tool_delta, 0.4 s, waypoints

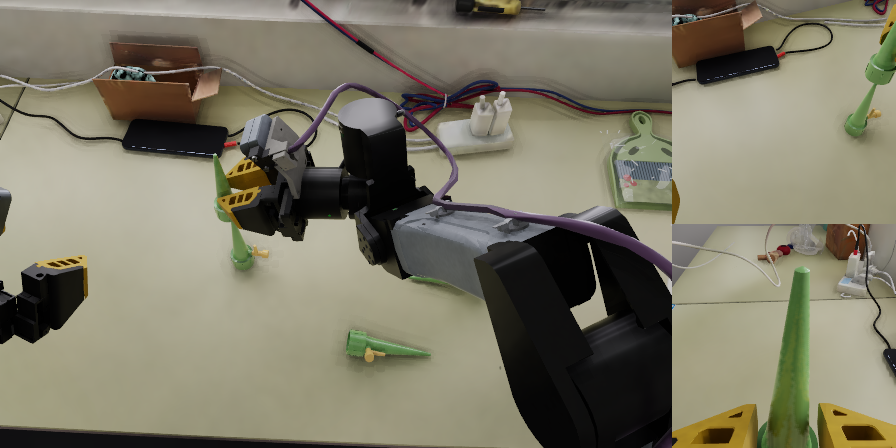R -119 539 384, -97 18 14, 14 -2 99, 22. L -288 485 282, 37 47 80, 91 -1 -42, 93. Camera 699, 0 84 54, 100 0 0

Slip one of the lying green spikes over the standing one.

R481501502499499501481 L500500500500500500500
